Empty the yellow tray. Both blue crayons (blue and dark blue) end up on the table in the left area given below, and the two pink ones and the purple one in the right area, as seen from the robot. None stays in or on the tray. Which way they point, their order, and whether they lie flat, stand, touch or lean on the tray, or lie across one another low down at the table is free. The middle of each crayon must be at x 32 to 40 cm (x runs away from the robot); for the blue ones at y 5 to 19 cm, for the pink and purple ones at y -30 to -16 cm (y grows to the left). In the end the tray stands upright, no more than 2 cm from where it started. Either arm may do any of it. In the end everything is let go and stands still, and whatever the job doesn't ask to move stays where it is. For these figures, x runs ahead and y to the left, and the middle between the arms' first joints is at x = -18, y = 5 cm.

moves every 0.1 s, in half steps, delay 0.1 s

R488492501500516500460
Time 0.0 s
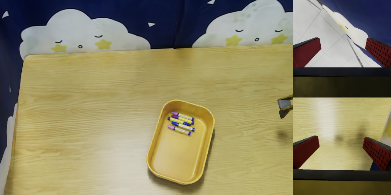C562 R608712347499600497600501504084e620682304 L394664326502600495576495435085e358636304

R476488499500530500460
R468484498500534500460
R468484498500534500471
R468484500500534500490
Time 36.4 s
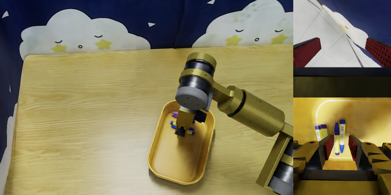C562 R528730345499600500467500406031e588674311 L394664326502600495576495435085e358636304

R500504500e510496506
R500504500e510496506
R502504502
R500504500
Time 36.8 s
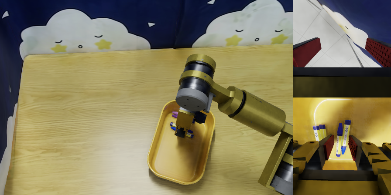C562 R528731345499600500467500406031e589673312 L394664326502600495576495435085e358636304

R500506500
R500504500500500500495
R500500500500500500495
R500500500500500500494
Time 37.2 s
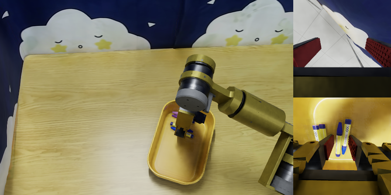C562 R528732345499600500467500406029e589673312 L394664326502600495576495435085e358636304

R502500500500500500494
R500500500500500500495
R500500500500500500494
R500500500500500500494
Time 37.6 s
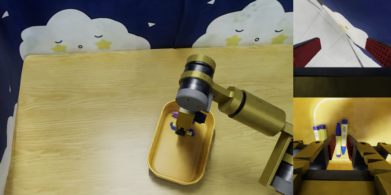C562 R528732345499600500466500406022e589674312 L394664326502600495576495435085e358636304

R500500500500500500495
R500500500500500500495
R500500500500500500507
hold
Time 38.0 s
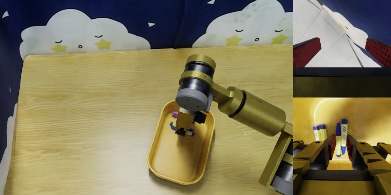C562 R528732345499600500466500406021e589673312 L394664326502600495576495435085e358636304

hold
hold
R500472500
R500444500
R490416507504496504500
